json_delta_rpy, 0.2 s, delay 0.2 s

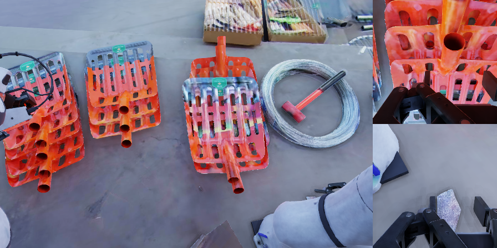R 89 -479 22, 36 63 -69, 87 -49 2, 54. L 545 498 212, 23 6 -97, -30 95 -1, 70. Camera 65 18 940, 41 -8 -91, -19 -98 0

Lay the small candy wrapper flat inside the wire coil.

{"right": {"grip": 0.60}, "left": {"grip": 0.80}}
